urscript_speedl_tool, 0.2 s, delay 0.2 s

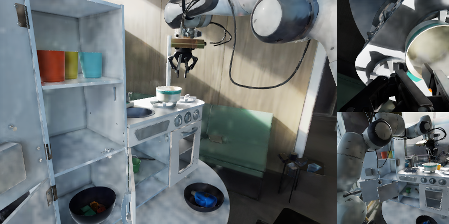R 67 77 948, 0 97 23, -100 0 2, 31. Camera 677, 1 26 96, 100 -4 0

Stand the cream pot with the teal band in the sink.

speedl(in_tool([0.000, 0.002, 0.071, 0.00, 0.00, 0.00]), a=5)
rq_move(163)
